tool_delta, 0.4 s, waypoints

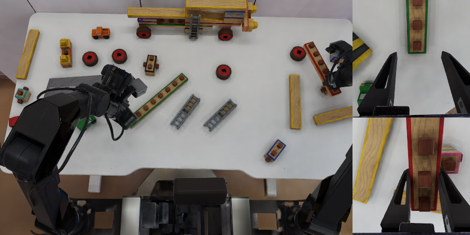R 483 865 410, -9 97 24, 94 0 33, 31. L -142 869 304, 19 96 19, 68 1 -73, 53. Camera 954, 0 95 32, 100 0 0

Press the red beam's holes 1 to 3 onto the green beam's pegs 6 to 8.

R495534506499500501469 L486499547500498500501
